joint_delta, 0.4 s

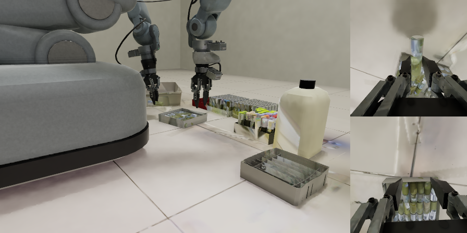R joints 19 75 -114 93 -122 35 7, 323 -92 95, 0 0 -100, -97 -22 0, 49. L joints -5 -55 107 -107 92 -24 33, 230 115 79, 7 -14 -99, 85 52 -1, 19. Camera -275 -802 310, 53 80 -28, 83 -55 0

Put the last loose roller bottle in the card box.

R521474467527494476488501 L475420474569498452436488
